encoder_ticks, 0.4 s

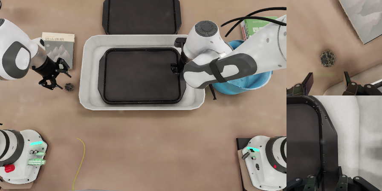R joints 47 20 -4 -137 5 157 39, 365 -180 28, 0 0 -100, 4 -100 0, 35. L joints -37 -7 14 -166 -29 154 -57, 291 374 77, -12 -21 -97, 88 -48 -1, 62. Camera 1 3 860, 28 1 -96, 2 -100 0
2587,2275,2003,494,2105,3835,2487,35,1631,1972,2205,162,1721,3801,1404,62

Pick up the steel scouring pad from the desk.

2587,2275,2003,494,2105,3835,2487,0,1612,2011,2206,165,1659,3830,1453,62
